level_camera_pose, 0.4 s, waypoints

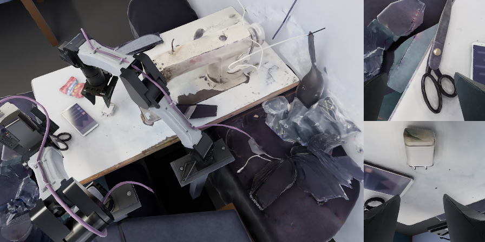R -312 765 462, 2 100 -3, 97 -2 -24, 56. L -509 731 314, -69 52 51, 60 0 80, 86. Camera 857, 0 90 44, 100 1 0
R422691365502600497597498476056 L373683329431552551560500580086

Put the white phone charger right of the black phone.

R423688364501600498597499476057 L373683329431552551560500580087
